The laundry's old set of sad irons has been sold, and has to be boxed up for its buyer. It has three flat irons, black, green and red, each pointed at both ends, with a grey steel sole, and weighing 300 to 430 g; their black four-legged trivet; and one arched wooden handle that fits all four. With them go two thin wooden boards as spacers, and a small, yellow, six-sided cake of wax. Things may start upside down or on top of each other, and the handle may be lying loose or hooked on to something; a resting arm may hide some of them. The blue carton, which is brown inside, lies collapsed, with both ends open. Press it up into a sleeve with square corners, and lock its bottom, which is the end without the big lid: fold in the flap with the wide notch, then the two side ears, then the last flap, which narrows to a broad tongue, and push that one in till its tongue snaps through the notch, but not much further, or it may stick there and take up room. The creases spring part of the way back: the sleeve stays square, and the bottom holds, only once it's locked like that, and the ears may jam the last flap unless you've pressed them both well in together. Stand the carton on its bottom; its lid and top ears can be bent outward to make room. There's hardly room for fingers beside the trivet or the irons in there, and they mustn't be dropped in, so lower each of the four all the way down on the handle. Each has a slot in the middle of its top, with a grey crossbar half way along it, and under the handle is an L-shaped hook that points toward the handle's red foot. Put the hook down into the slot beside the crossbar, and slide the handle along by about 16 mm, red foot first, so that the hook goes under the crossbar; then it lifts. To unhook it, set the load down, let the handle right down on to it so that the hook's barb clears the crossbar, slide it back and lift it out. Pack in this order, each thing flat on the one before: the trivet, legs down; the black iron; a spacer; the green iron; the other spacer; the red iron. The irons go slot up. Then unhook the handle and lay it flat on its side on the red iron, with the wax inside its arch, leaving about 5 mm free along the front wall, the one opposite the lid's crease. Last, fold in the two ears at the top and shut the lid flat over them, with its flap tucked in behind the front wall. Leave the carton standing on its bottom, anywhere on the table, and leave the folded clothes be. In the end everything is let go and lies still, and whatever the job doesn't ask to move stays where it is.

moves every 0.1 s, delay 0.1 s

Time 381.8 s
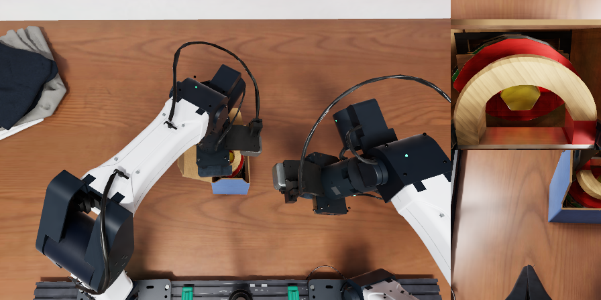C570 R531654283446584498496500600000 L498674309514599497503496400082

L503497500503500499500
L503498499
L503500499
L503502499
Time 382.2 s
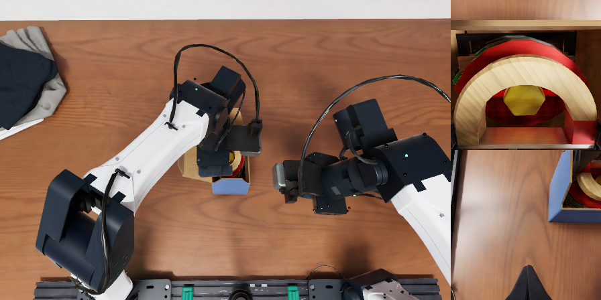C570 R531654283446584498496500600000 L498676310515599498503498400082

L503500500502500499500
L503498500503500499500
L503497500
L502496499
